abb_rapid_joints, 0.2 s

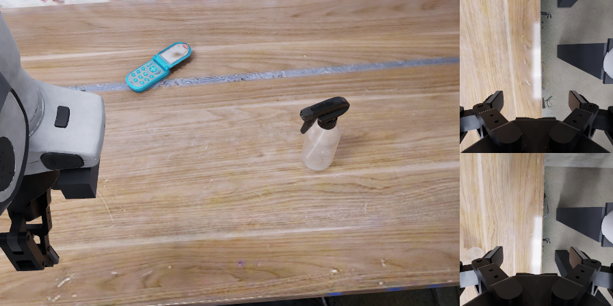R joints -1 -40 0 -154 -1 113 45, 327 -257 295, -3 -2 -100, -100 1 3, 85. L joints -1 -40 -1 -154 1 113 46, 328 243 292, -2 2 -100, -100 4 2, 85. Camera 88 68 789, 53 -5 -85, -10 -100 0
T_ROB_R: MoveAbsJ [-0.5,-39.7,0.0,-153.9,-1.1,112.9,45.5], vmax, fine, tool0;
T_ROB_R: g_MoveTo 85.0;
T_ROB_L: MoveAbsJ [-1.0,-39.6,-1.1,-154.2,0.6,113.5,45.5], vmax, fine, tool0;
T_ROB_L: g_MoveTo 85.0;

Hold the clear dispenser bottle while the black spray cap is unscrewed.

T_ROB_R: MoveAbsJ [-0.4,-39.5,-0.5,-154.1,-0.1,113.8,45.3], vmax, fine, tool0;
T_ROB_L: MoveAbsJ [-1.5,-38.3,-0.4,-154.0,-1.2,114.5,46.3], vmax, fine, tool0;
